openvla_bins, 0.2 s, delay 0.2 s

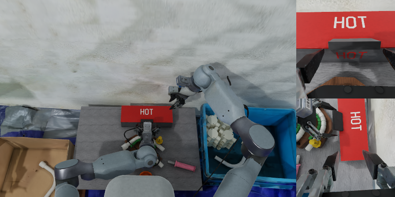R 118 33 1316, -43 45 78, 0 -87 50, 44. L -6 142 1424, 0 -44 90, 100 2 1, 99. Camera 1555, 2 -49 -87

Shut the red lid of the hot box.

128 128 128 128 128 128 113 128 135 102 128 128 128 251
